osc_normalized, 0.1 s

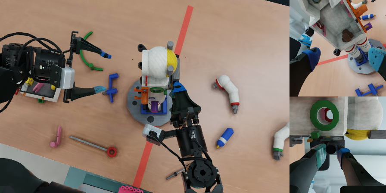R 311 -40 242, 88 48 0, 0 0 100, 14. L 305 134 230, 23 -93 -27, -81 -4 -58, 69. Camera 60 -38 912, 30 9 -95, 28 -96 0

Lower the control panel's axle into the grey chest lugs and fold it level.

[0.000, 0.007, -0.009, 0.000, 0.000, 0.000, 1.00, 0.000, 0.000, 0.000, 0.000, 0.000, 0.000, -0.47]
